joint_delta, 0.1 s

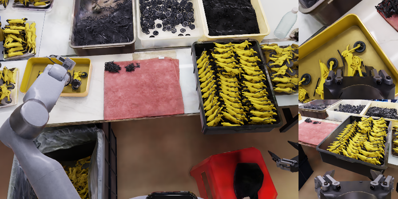R joints -132 50 108 122 50 -35 -55, 295 -447 207, 74 31 -59, 39 -92 0, 90. L joints 139 56 -57 -51 -100 24 18, 727 423 24, 46 1 -89, -48 -84 -26, 51. Camera 21 28 1145, 46 1 -89, -2 -100 -2

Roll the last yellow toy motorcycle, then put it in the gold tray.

L476490505475504506496501
